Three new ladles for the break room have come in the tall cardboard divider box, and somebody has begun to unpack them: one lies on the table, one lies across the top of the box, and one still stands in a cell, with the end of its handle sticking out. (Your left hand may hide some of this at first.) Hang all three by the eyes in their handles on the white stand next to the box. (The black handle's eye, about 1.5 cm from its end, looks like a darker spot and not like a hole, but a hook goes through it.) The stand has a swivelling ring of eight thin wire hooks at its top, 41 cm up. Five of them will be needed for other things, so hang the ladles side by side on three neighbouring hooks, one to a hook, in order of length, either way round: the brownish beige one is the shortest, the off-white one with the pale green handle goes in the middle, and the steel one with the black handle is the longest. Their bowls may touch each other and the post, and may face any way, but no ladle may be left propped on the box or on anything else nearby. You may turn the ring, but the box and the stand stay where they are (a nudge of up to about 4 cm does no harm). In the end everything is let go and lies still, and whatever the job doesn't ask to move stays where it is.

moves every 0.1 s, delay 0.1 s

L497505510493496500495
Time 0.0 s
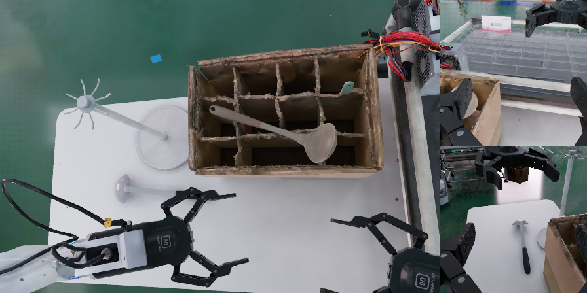C573 R505631229403515519519501598096e608625159 L480632236597514520520498402095e374616165

L494509520485493500495
L493512524483491500490
L492512524483491500493
L492514523483491500490
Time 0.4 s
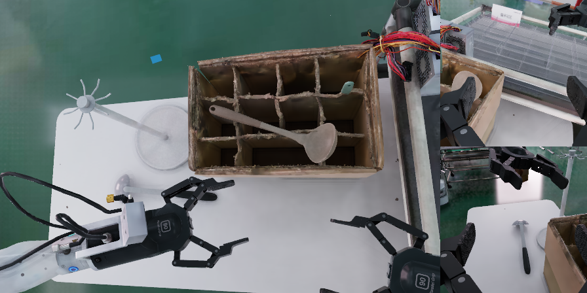C573 R505631229403515519519501598096e608625159 L478636245594520526531475408086e374614166

L492513524484490500494
L491514523484490500490
L492513522484490500493
L492514522484490499490
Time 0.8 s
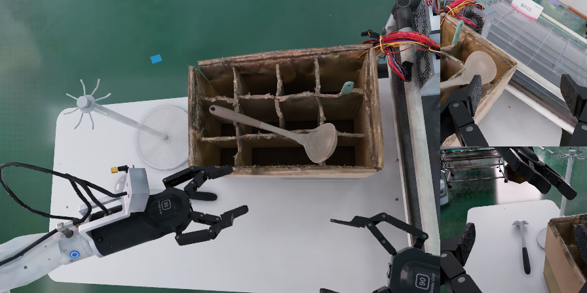C573 R505631229403515519519501598096e608625159 L475641254590527534543453423076e373612168

L492514521484490499493
L491515521484489499490
L491514521485489499493
L491515519485489499490
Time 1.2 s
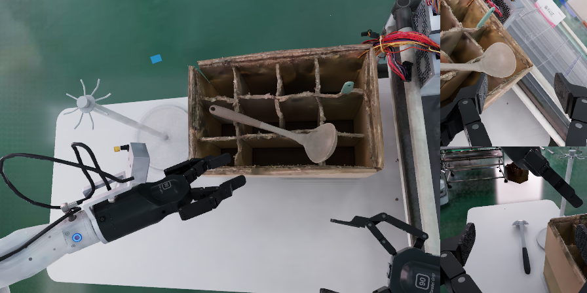C573 R505631229403515519519501598096e608625159 L472646263585534540553436444065e373609170

L491515519485489499494
L492515519485489499490
L492515519486488498493
L492515518486488498490
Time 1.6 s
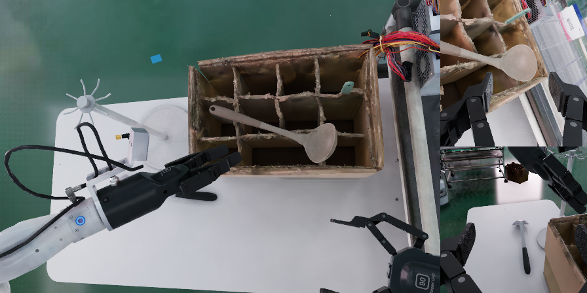C573 R505631229403515519519501598096e608625159 L469652271578542546558424470054e374607173

L492515517486488498493
L492514518486488498490
L492515516486488499493
L492515516487488499493
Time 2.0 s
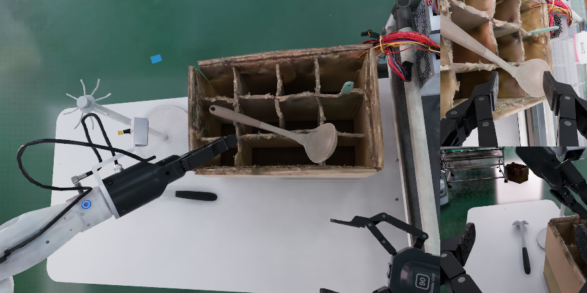C573 R505631229403515519519501598096e608625159 L465659278571551549559419499043e375604177

L492514516487488499500
L493515514487487498500
L492515514487487499500
L492515513487487499500
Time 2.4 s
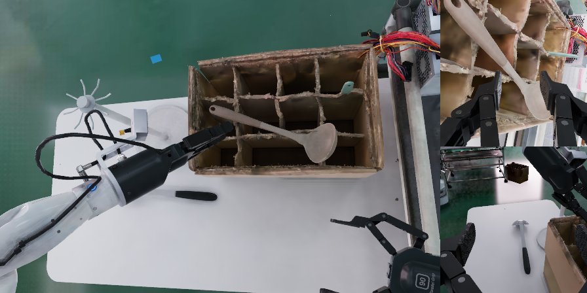C573 R505631229403515519519501598096e608625159 L462665284563559551554420527040e377601182

L492513513488487499500
L492515511488486500500
L493514510488486500500
L497507506494493501500
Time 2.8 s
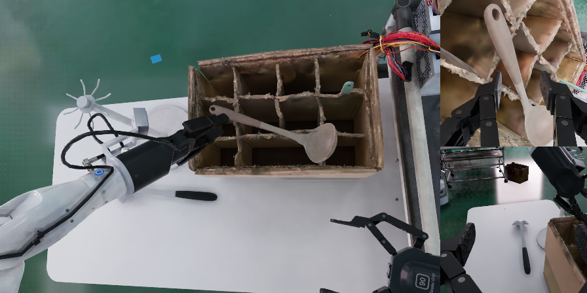C573 R505631229403515519519501598096e608625159 L459670289553568551544427552040e380598188

L497506505495494501500
L495509504493491500500
L496508504493491500500
L497505502495495501500
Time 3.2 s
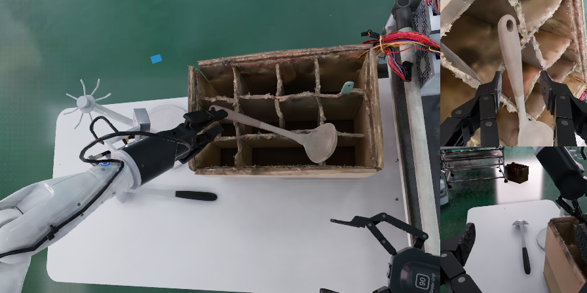C573 R505631229403515519519501598096e608625159 L458673291547572550537432563040e383595192

L497504503496495501500
L496506503495493500500
L496507502495493501500
L497506503495493501500
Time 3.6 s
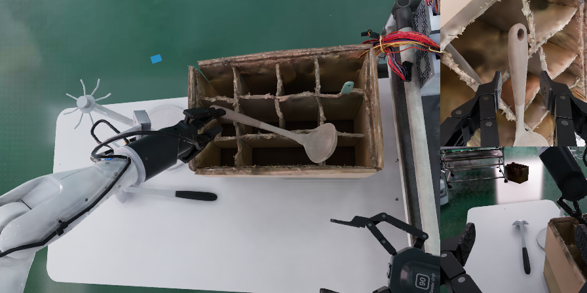C573 R505631229403515519519501598096e608625159 L456675292542576549531437571040e385593194

L498504502497496501500
Le501490503
hold
L501498501
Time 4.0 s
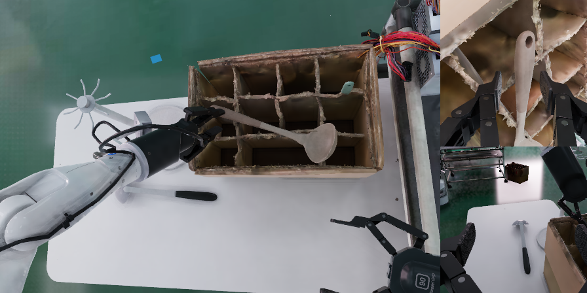C573 R505631229403515519519501598096e608625159 L456677293540578548530439574040e387589197

Le500507499
Le500515499
L501498501e500516499
L501497501e500515499
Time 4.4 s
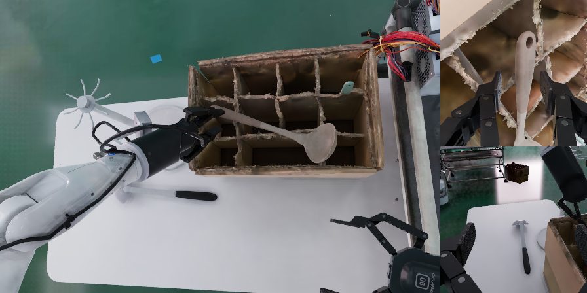C573 R505631229403515519519501598096e608625159 L456677293540578548530439574040e387586197

L501497502e500515499
L500498501e500516499
Le500517499
Le500518499
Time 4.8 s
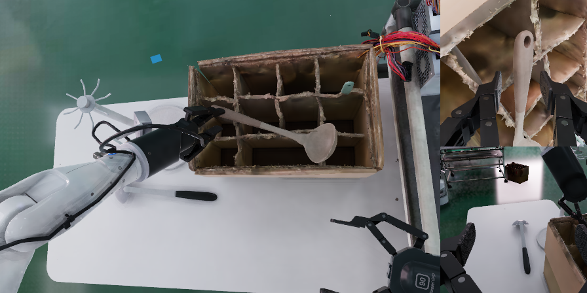C573 R505631229403515519519501598096e608625159 L456676293540578548529439574040e387585197

Le500518499
L503506505505498500500
L504513511511496501500
L502511506508496501500e523443513
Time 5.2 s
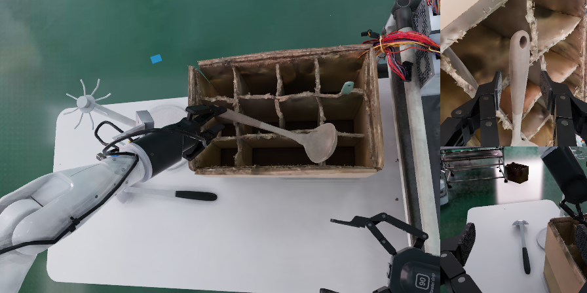C573 R505631229403515519519501598096e608625159 L458679294541575552529435571040e388580198

L498508510506496502500e523462514
L491510513503496502500e518485512
L499506507
L502501503
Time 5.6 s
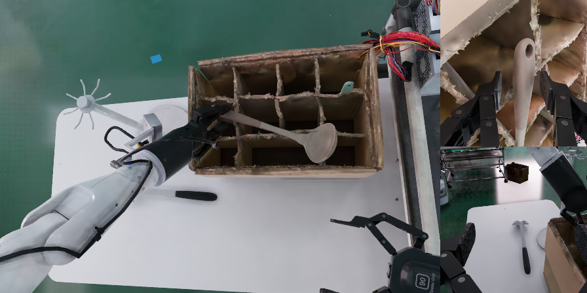C573 R505631229403515519519501598096e608625159 L458682297538573557527432569040e394570201

L501500501500500500461
L501500501500500500461
L501500501500500500472
L500500501500500500480
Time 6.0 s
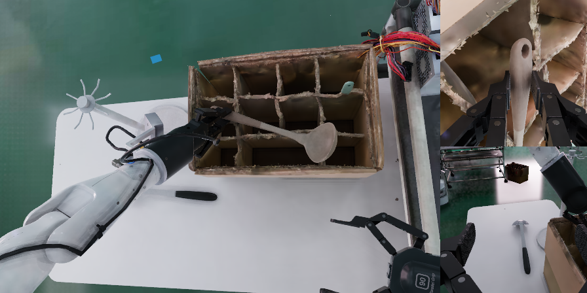C573 R505631229403515519519501598096e608625159 L459682297538573557527432569021e394570201

L500500500500500500480
L500500500500500500480
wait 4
L498490499
L495481499
L491464499
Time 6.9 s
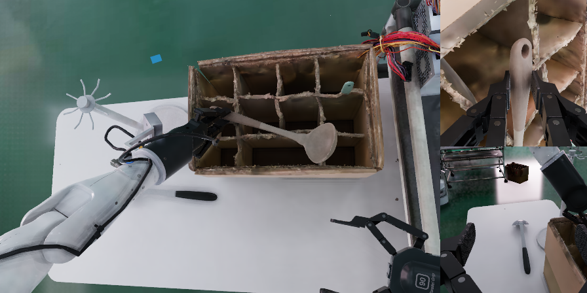C573 R505631229403515519519501598096e608625159 L458679297538573557527433569021e393568200

L489453497
L494467499
L498489500e502489497
L500502497e504494501
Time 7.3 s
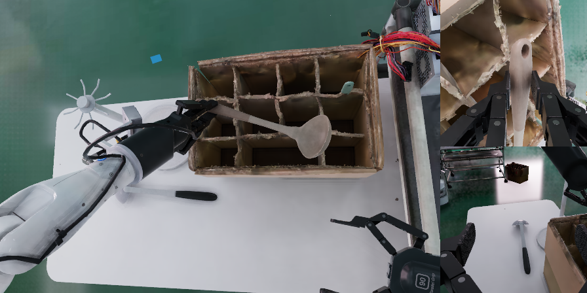C573 R505631229403515519519501598096e608625159 L455667296538573557528433568021e391562196

L500498501
L501497502
L501498502
L501498501
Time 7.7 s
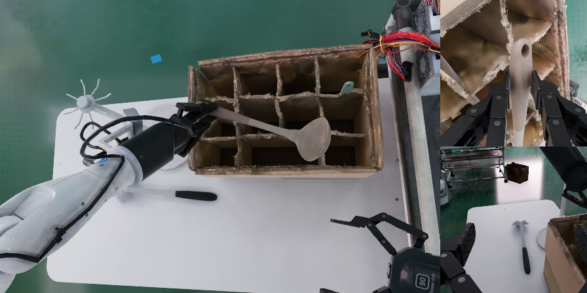C573 R505631229403515519519501598096e608625159 L455667296538573557527433569021e391561196

hold
hold
hold
hold
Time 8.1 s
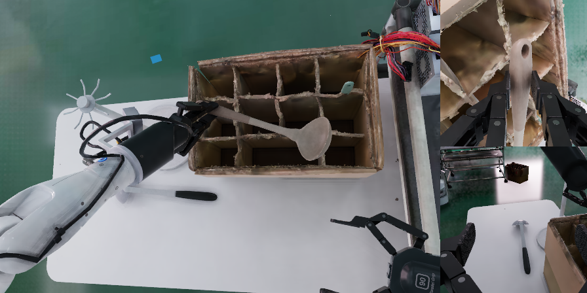C573 R505631229403515519519501598096e608625159 L455667296538573557527432569021e389563194

L495494496504507502490
L490487491507514503490
L484485488508515503490
L482485487508514504490
L482485486509513504490
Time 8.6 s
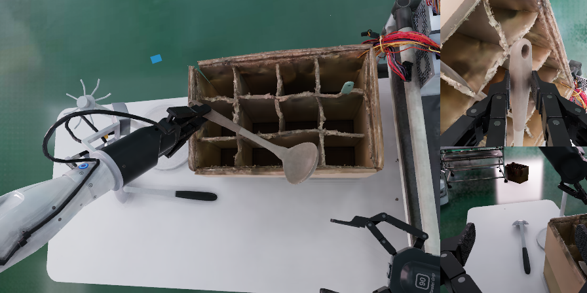C573 R505631229403515519519501598096e608625159 L450661292546569556546427551021e381569187

L481485486509512505490
L478488485510511506490
L477489485511512506490
L475492484510511507490
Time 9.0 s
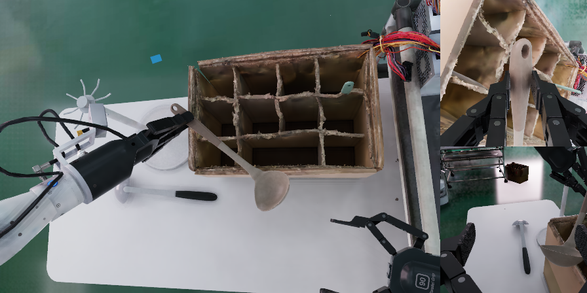C573 R505631229403515519519501598096e608625159 L442655286551564558561426528021e373574177

L474493485510510507490
L474494487512510508490
L473496487511508508490
L473496488511508509490
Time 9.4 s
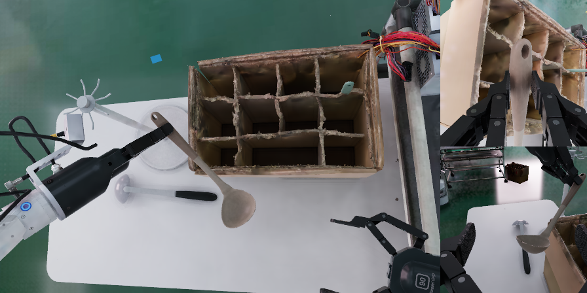C573 R505631229403515519519501598096e608625159 L432653281552560561572431506021e368579167

L475496488512508510490
L474498489512507510490
L475499489512507510490
L475498492512506510490
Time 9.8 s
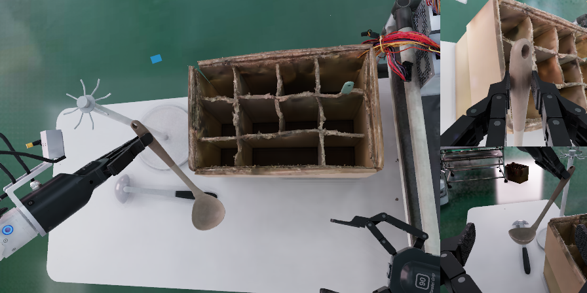C573 R505631229403515519519501598096e608625159 L422652277552556565581444484021e365582157

L475499493512505510490
L475499495513504510490
L476499495513503510490
L477498496512501509490
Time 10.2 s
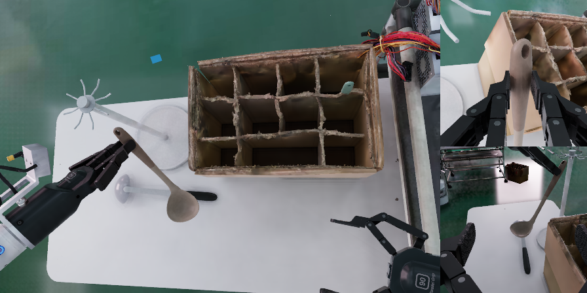C573 R505631229403515519519501598096e608625159 L412651275548550572587462468021e364584149

L480498498510500507490
L484501497508499506490
L487501497506499504490
L490501497505499503490
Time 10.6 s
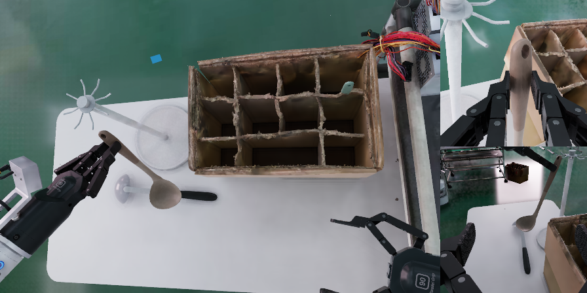C573 R505631229403515519519501598096e608625159 L406650275544544578590476463021e363584143

L490500499504499502490
L492501498503499502490
L492501498503499502490
L492501498504499502490
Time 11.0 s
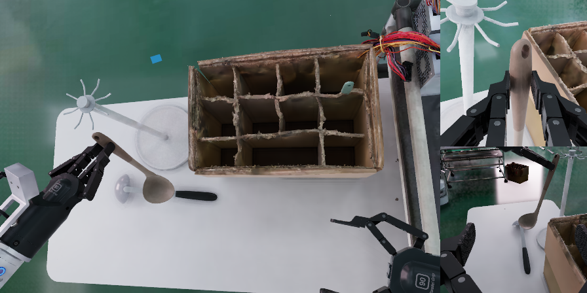C573 R505631229403515519519501598096e608625159 L402650275542541581591483462021e363584141

L494501498503499502490
L497501499
hold
hold
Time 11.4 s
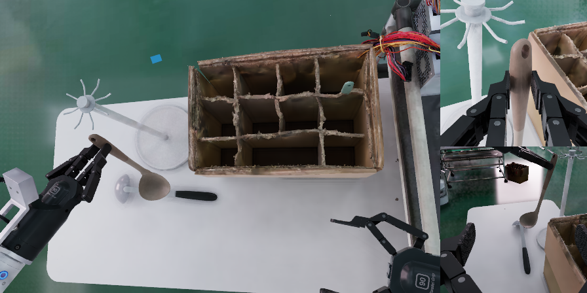C573 R505631229403515519519501598096e608625159 L400651275540540583591485462021e363584140

hold
L500500502
L499501504500499499490
L499502505500498498490
L498502505
L500502505
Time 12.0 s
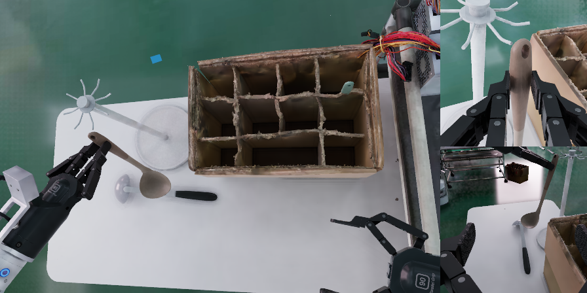C573 R505631229403515519519501598096e608625159 L400651277540539583592484464021e363584141

L498502506
L499502505
L499502505
L499503505
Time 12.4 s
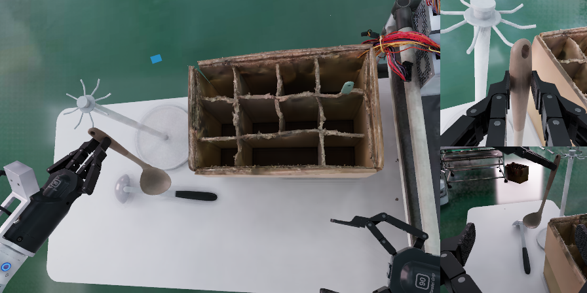C573 R505631229403515519519501598096e608625159 L399651279539539583592484464021e363584144

L498504506
L499503503
L500503503
L499503504
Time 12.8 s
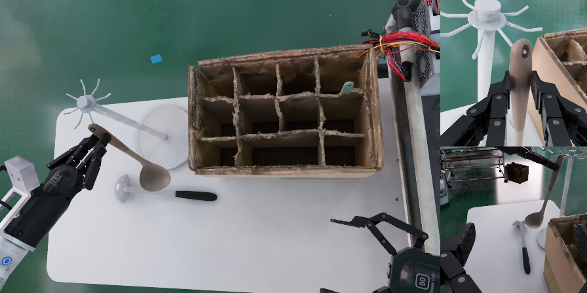C573 R505631229403515519519501598096e608625159 L398652281539539583592484464021e364584146

L499503503
L499503503503499500490
L499504504506499501490
L499505504506498500490
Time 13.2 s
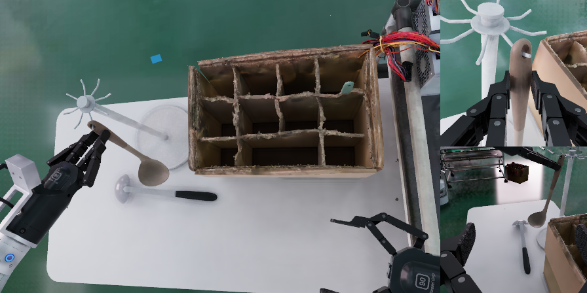C573 R505631229403515519519501598096e608625159 L398653283538535585592488464021e364585149

L500503505507499500490
L500502505508499500490
L499501505509499501490
L499501504509498501490
